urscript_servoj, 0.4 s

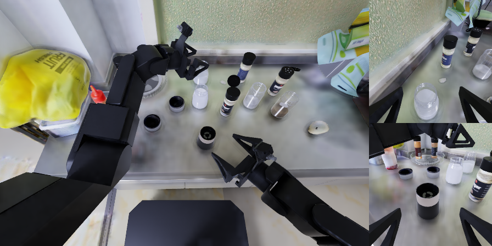R joints 14 40 40 -121 -21 -9 4, 385 -94 71, 75 63 -21, 65 -76 0, 82. L joints 35 0 -9 64 17 -53 -34, 678 -30 121, 45 -83 -33, -88 -47 -1, 78. Torso joints 91. Base. Camera 216 25 488, 50 -1 -86, 0 -100 1
servoj([0.2391, 0.7040, 0.7008, -2.1070, -0.3592, -0.1585, 0.0784]) # right
rq_move(45) # right
servoj([0.6185, 0.0053, -0.1584, 1.1215, 0.2964, -0.9194, -0.5957]) # left
rq_move(57) # left
set_torso([0.091])
set_base([0.000, 0.000, 0.0000])

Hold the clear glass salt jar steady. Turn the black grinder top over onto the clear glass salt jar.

servoj([0.2267, 0.6913, 0.7086, -2.0914, -0.3549, -0.1562, 0.0804]) # right
rq_move(41) # right
servoj([0.6447, -0.0132, -0.2006, 1.0677, 0.3039, -0.9188, -0.5837]) # left
set_base([0.000, 0.000, -0.0003])
